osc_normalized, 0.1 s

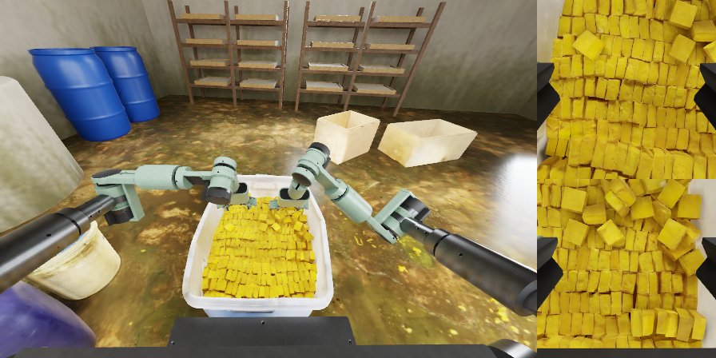R 623 -96 473, 50 0 -87, 0 -100 0, 73. L 624 105 473, 42 2 -91, 8 -100 1, 74. Base. Camera 102 -2 1027, 79 -2 -61, -1 -100 2

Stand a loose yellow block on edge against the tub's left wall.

[0.000, 0.000, 0.000, 0.000, 0.000, 0.000, -0.99, 0.000, 0.000, 0.000, 0.000, 0.000, 0.000, -1.00, -0.002, 0.031, 0.000]
